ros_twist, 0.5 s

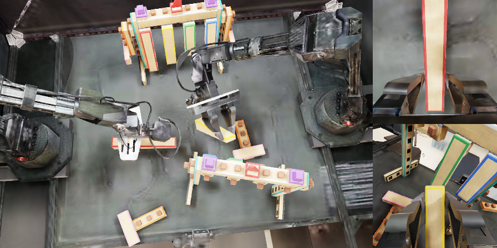R -57 -97 153, -89 -21 -40, -34 90 28, 31. L -26 167 68, -1 -3 -100, -99 10 1, 31. Camera -273 25 910, 32 -2 -95, -11 -99 -1

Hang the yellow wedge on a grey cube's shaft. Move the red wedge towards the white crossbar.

right_twist: {linear: {x: -0.087, y: -0.114, z: 0.061}, angular: {x: -0.43, y: 0.91, z: -0.66}}
right_gripper: {position: 0.000}
left_twist: {linear: {x: 0.124, y: -0.155, z: -0.047}, angular: {x: 0.05, y: -0.04, z: -0.84}}
left_gripper: {position: 0.000}
